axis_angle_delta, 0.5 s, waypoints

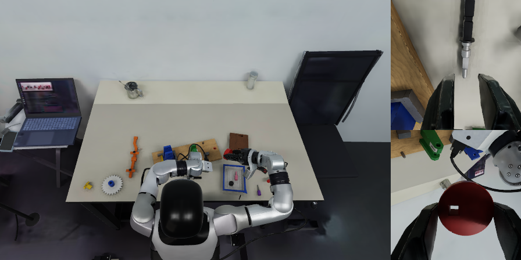R 284 -180 227, 39 78 -48, -58 62 53, 48. L 271 -15 52, 1 13 -99, -100 -3 -2, 21. Camera -180 -18 1068, 57 -2 -82, 0 -100 2

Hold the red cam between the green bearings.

right position: 0.0 0.0 0.0; gripper: 0.4
left position: -0.3 2.6 6.5; rotation: -0.73 -0.46 -0.50 32.8; gripper: 6.4
